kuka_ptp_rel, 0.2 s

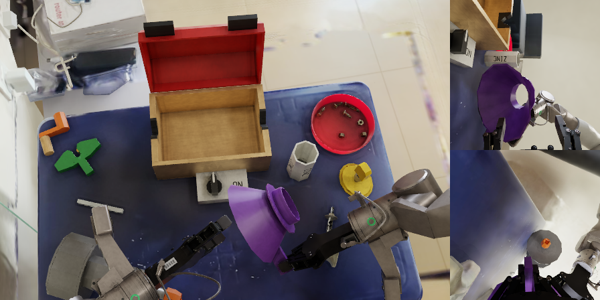R joints 77 56 -127 -87 -89 -17 -53, 279 -113 63, -21 87 -44, -52 28 81, 10. L joints 22 20 12 -121 -106 40 16, 331 -4 160, 50 -85 -17, 9 -15 98, 69. Camera 153 12 988, 36 -5 -93, -14 -99 0

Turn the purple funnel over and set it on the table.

R: GRIP(0.0)
L: PTP_REL {A1 -2.41, A2 -1.23, A3 1.65, A4 1.80, A5 0.47, A6 -0.16, A7 0.97}
L: GRIP(70.2)
